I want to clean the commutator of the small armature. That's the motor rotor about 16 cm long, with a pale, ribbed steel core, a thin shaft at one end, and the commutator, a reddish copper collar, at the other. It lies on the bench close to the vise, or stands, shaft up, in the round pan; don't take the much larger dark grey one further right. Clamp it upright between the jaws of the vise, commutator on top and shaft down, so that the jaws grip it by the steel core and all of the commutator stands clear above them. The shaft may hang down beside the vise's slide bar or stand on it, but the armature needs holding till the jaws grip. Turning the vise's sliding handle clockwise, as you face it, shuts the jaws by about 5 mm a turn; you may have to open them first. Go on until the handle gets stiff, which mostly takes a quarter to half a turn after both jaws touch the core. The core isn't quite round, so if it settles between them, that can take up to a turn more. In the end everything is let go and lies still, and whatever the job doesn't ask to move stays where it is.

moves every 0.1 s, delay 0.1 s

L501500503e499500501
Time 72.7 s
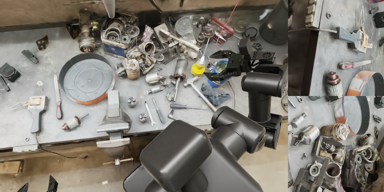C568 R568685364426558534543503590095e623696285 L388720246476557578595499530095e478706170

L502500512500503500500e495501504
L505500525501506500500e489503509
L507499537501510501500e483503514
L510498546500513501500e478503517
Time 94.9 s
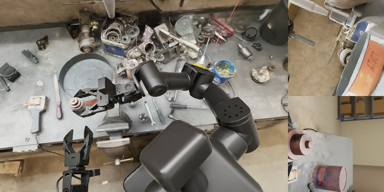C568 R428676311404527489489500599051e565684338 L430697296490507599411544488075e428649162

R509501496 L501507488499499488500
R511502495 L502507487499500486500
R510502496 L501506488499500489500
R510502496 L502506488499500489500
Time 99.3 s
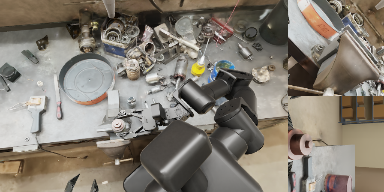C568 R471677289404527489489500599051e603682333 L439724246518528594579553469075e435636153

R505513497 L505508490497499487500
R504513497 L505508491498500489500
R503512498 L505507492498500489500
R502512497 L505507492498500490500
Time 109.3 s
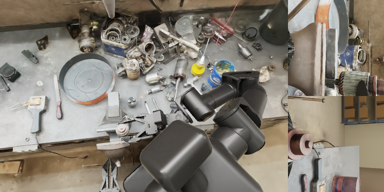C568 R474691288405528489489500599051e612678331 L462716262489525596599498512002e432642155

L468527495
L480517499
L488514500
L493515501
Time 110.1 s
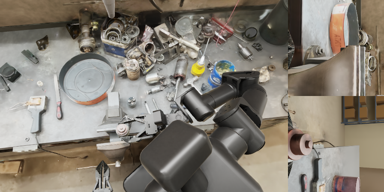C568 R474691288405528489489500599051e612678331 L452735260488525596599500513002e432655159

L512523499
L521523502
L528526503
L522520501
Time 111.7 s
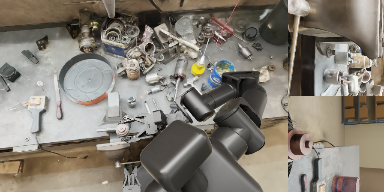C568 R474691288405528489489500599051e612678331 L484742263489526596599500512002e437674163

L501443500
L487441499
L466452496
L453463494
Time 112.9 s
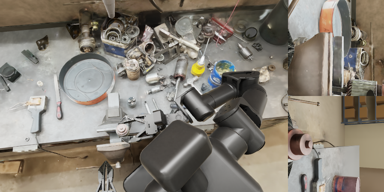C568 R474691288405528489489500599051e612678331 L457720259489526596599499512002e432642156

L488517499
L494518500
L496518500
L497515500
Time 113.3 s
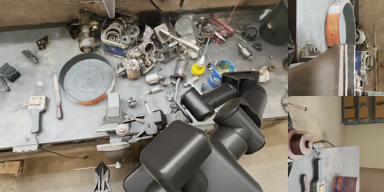C568 R474691288405528489489500599051e612678331 L453727259489526596599500512002e432647157

L498512500
L499510499
L499508499
L499507499
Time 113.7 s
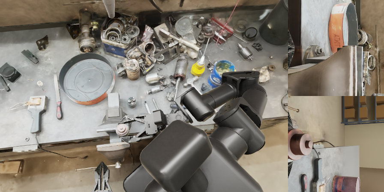C568 R474691288405528489489500599051e612678331 L452732259489526596599500512002e432651158

L499506500
L499507499
L499507499
L499506499
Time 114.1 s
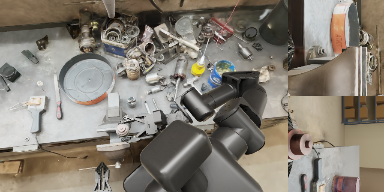C568 R474691288405528489489500599051e612678331 L452734259489526596599500512002e432653158

L500504499
hold
hold
hold
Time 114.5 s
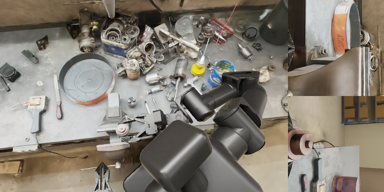C568 R474691288405528489489500599051e612678331 L452735259489526596599500512002e432654158

hold
R500503499 L501501494
R500506498 L502502488
R500508497 L502503485
R500508497 L501504484
R500508497 L501503484
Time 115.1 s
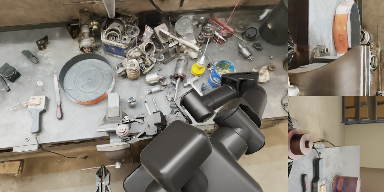C568 R473693288405528489489499599051e613679330 L453736255489525596599499512002e432654158

R501509496 L501503484
R501506497 L500502489
R501507498e500497502 L501507495
R500507499e500497502 L503510499
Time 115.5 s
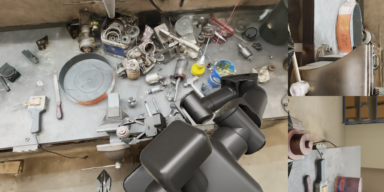C568 R473696287405528489489500599051e613679329 L454737250489526596599499512002e433655158

R500510501 L507512501
R500509500 L507512501
R501509499 L506511500
R501508499 L505510500
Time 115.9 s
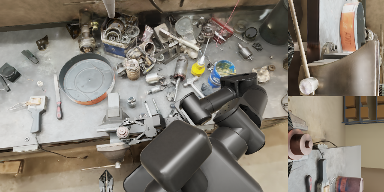C568 R473699287405528489489499599051e613679329 L456741250489526596599500512002e433659159

R501505499 L503507500
R501504499 L501503504
R500504499 L499501507
R500505499 L499500510
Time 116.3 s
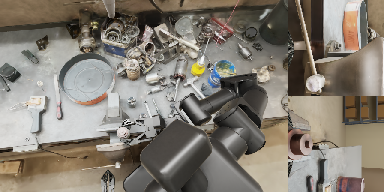C568 R473701287405528489489500599051e614679329 L457744250489527596599500512002e434662159

R500504499 L499499510
R500503499 L499499509
R501503499 L499499508
R501503499 L499499507
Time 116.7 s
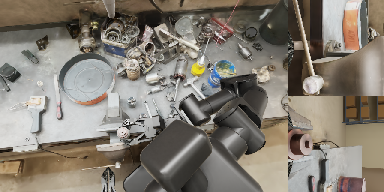C568 R473702287405528489489500599051e614680328 L457745253489527596599500512002e433663160

R501503499 L499498507
R501504500e499496504 L499498507
R500503499e499496504 L499498506
R500503501 L499499506
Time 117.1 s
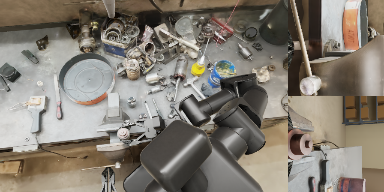C568 R473703286405528489489500599051e614679329 L457745255489527596599500512002e433663160

L499499505
R500501501 L499499505
L499499505
R501501500 L499499505
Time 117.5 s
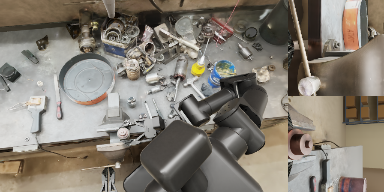C568 R473704287405528489489500599051e614679329 L457745256489527596599500512002e433664161

R501501500 L499498505
R501502500 L499498505
R500503500 L498498505
R500502499 L499499504
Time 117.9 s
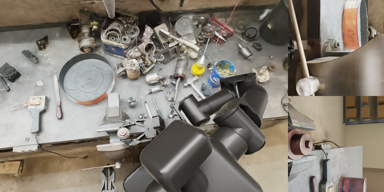C568 R473705287405528489489500599051e614679329 L457745257489527596599500512002e433664161

R500501499 L499499504
R500501500 L499499505
L498499505
R500501499 L499498504
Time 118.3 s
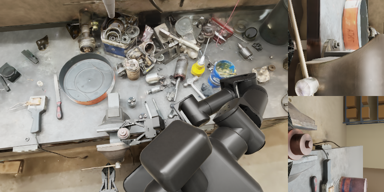C568 R473705287405528489489500599051e614679329 L457745258489527596599500512002e433664161

L499498503
L499498502
L499498502
L499499502
hold
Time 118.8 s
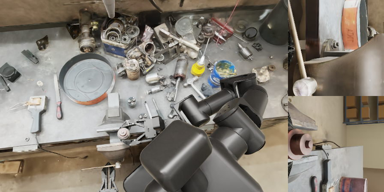C568 R473705287405528489489500599051e614679329 L457745259489526596599500512002e433665161

hold
hold
hold
L489480499
L479461498
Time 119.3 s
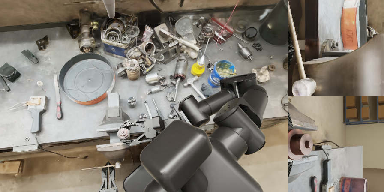C568 R473705287405528489489500599051e614679329 L457744259489526596599499511002e433662161

L483444498
L497439501
L520439506
L536449507
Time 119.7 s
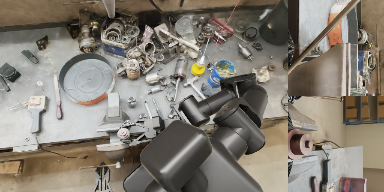C568 R473705287405528489489500599051e614679329 L455725259489527596599500512002e432646156

L540473504
L537490502
L537499503
L529498503
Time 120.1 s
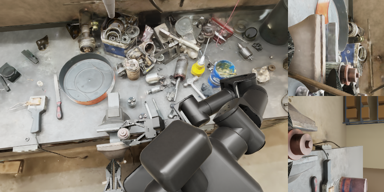C568 R473705287405528489489500599051e614679329 L469715261488526596599501512002e433644156

L524508502
L525518502
L532522503
L523516501
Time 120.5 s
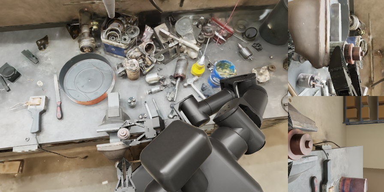C568 R473705287405528489489500599051e614679329 L480719263488526596599501512002e433655158

L514522500
L509531500
L509537500
L506526499
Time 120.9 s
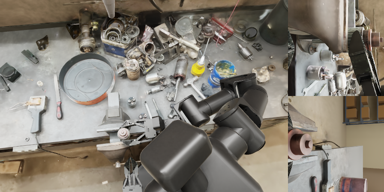C568 R473705287405528489489500599051e614679329 L486729264489526596599500511002e435667161

L496525498
L487529498
L482536497
L486526498
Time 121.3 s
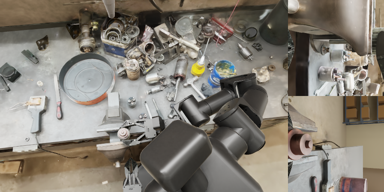C568 R473705287405528489489500599051e614679329 L484740264489526596599499511002e437674163

L481519498
L473516497
L476513497
L472506496
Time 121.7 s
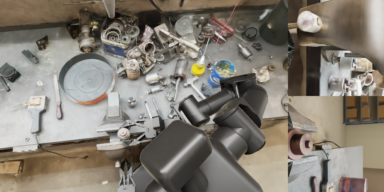C568 R473705287405528489489500599051e614679329 L477748263490526596599498511002e436675165

L466500495
L453500493499498502500
L460500494499497503500
L461483495500499503500
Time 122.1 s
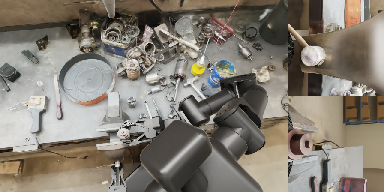C568 R473705287405528489489500599051e614679329 L466749262490526596599498511001e434670164

L455467494
L457449495500498502500
L474440498
L496437501
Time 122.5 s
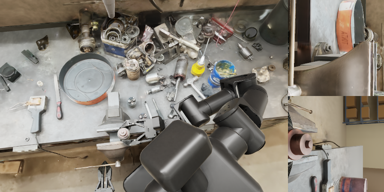C568 R473705287405528489489500599051e614679329 L453736260489528595599499511002e432655159

L510434505
L531446505
L542458505
L545475504
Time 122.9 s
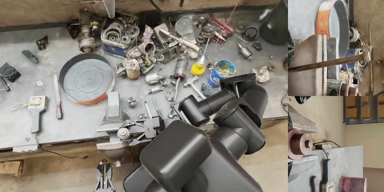C568 R473705287405528489489500599051e614679329 L460714262488526596599501512002e433639155

L539489503
L539497504
L530496504
L529503503
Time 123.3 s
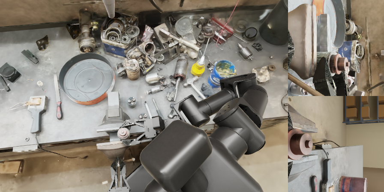C568 R473705287405528490489500599051e614679329 L474710263488526596599501513001e433644155

L532512503
L538515503
L528510501500501498505
L524518500499501498505
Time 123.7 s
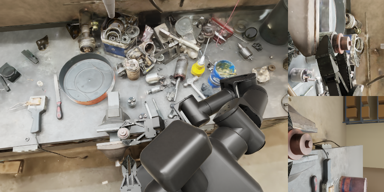C568 R473705287405528490489500599051e614679329 L485713266487525596599500513001e433658158

L524527500499501500505
L528532500499501500505
L520524498498501499505
L516528497497501499505e511520501
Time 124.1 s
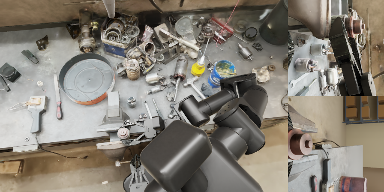C568 R473705287405528490489500599051e614679329 L493720267487523596599500513001e436671162

L513537497497501500505e514523502
L515542497498501500505
L511533496498501501505
L505536495497501501505
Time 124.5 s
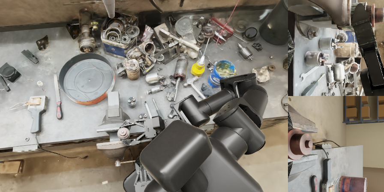C568 R473705287405528490489500599051e614679329 L498730268488523597599498513001e441680164

L500542494497500501505
L498547493496500502505
L491548492495500502500
L484549491495500502500
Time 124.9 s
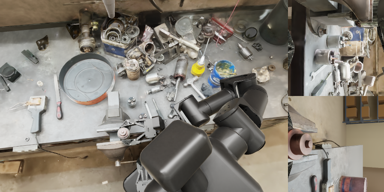C568 R473705287405528490489500599051e614679329 L499741269489521597599497512002e444686167

L478551490495500503500
L481540490494499503500
L500500500500500500500
L500500500500500500500
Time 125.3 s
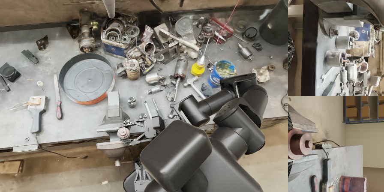C568 R473705287405528490489500599051e614679329 L497748269490522597599496511002e445689168

L501495499
L498504496
L500498497
L498501496
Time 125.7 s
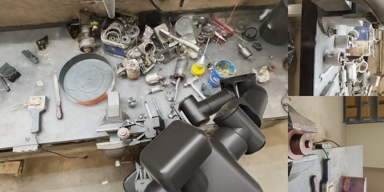C568 R473705287405528490489500599051e614679329 L498747269491521597599495511002e445689169

L498501496
L498501496
L497503496
L496506497
L497505498
L497504498
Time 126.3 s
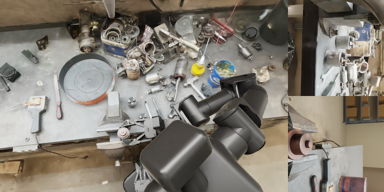C568 R473705287405528490489500599051e614679329 L498748269490522597599495511002e445689169

L498504499
L498503499
hold
hold
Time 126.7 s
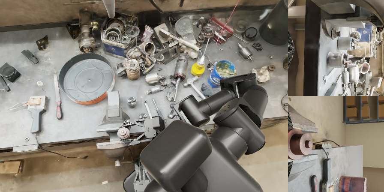C568 R473705287405528490489500599051e614679329 L497749268490522597599496511002e445689169

hold
L499502500
L498503500
L498505499
L497506499
L496508499
